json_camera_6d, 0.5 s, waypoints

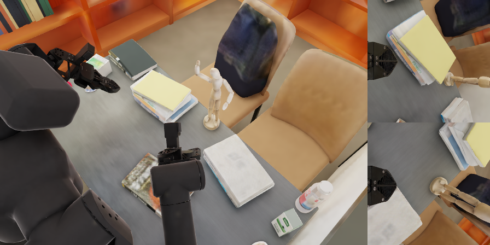R 51 105 962, 36 -9 93, 93 -7 -37, 0. L -265 -132 1046, 71 30 64, 14 83 -54, 0. Camera 981, 0 -55 -83
{"right": {"position": [0.051, 0.105, 0.962], "rotation": [-0.098, -0.993, -0.062, 0.926, -0.068, -0.371], "gripper": 0.000}, "left": {"position": [-0.265, -0.132, 1.046], "rotation": [0.692, -0.476, -0.543, 0.144, 0.828, -0.543], "gripper": 0.000}}

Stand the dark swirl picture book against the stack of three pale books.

{"right": {"position": [0.032, 0.082, 1.015], "rotation": [-0.433, -0.890, 0.143, 0.869, -0.454, -0.196], "gripper": 0.000}, "left": {"position": [-0.261, -0.087, 1.044], "rotation": [0.771, -0.336, -0.541, -0.056, 0.811, -0.583], "gripper": 0.000}}
